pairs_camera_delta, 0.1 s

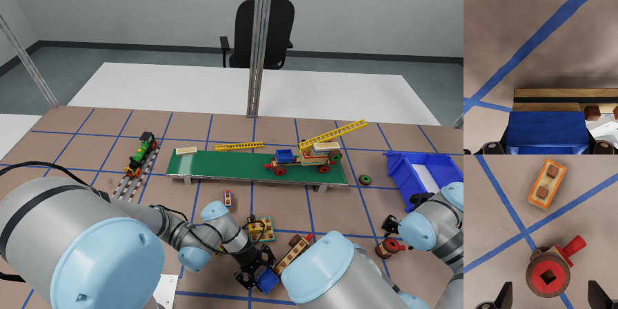R 559 290 807, 4 62 78, 82 42 -38, 73. L 114 410 776, 57 79 22, 74 -61 29, 64. Camera 897, 1 -67 -74

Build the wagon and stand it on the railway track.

R: position x=+0 y=+0 z=+0 grip=-1 | L: position x=-1 y=-4 z=-4 rotation rx=+0.0 ry=-0.2 rz=+0.2 grip=-40
